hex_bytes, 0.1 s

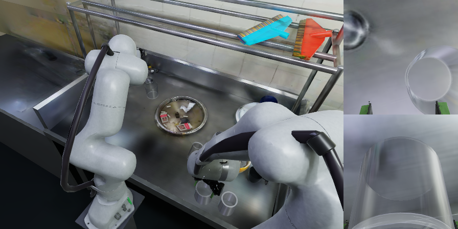R 151 947 490, -14 98 -12, 76 3 -65, 84. L -196 797 1221, 36 85 37, 74 -2 -68, 55. Camera 984, 0 69 73, 100 0 0

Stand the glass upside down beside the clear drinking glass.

80080080080080080000080881E89B8008008005FE
